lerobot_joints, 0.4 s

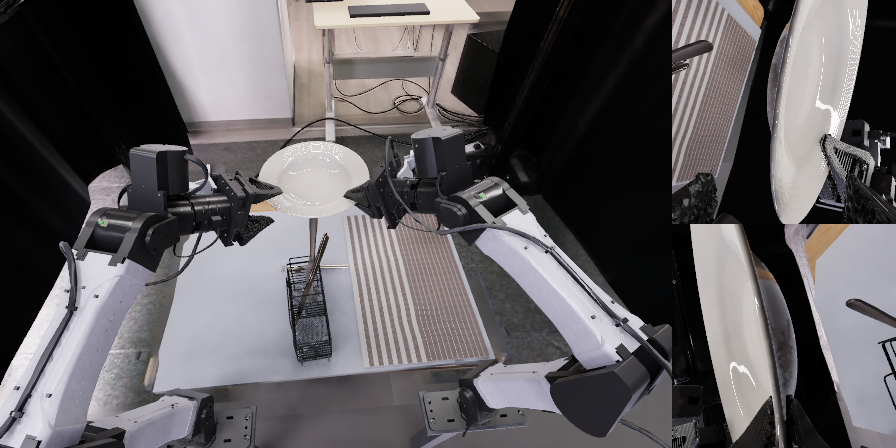R joints 26 74 82 -38 -26 76, 306 -47 364, 51 73 -46, -27 -37 -89, 7. L joints -15 68 82 -48 37 -69, 281 98 377, 48 -75 -45, 25 -38 89, 64. Camera -125 11 815, 63 -4 -78, -8 -100 -1
{"right_j1.pos": 26.0, "right_j2.pos": 74.2, "right_j3.pos": 82.1, "right_j4.pos": -38.4, "right_j5.pos": -25.8, "right_j6.pos": 76.1, "right_grip.pos": 7, "left_j1.pos": -15.2, "left_j2.pos": 68.4, "left_j3.pos": 82.5, "left_j4.pos": -47.9, "left_j5.pos": 37.0, "left_j6.pos": -68.7, "left_grip.pos": 68}

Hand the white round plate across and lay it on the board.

{"right_j1.pos": 25.9, "right_j2.pos": 74.5, "right_j3.pos": 82.1, "right_j4.pos": -38.8, "right_j5.pos": -25.7, "right_j6.pos": 76.1, "right_grip.pos": 0, "left_j1.pos": -17.2, "left_j2.pos": 70.2, "left_j3.pos": 80.6, "left_j4.pos": -42.2, "left_j5.pos": 32.6, "left_j6.pos": -70.7, "left_grip.pos": 67}
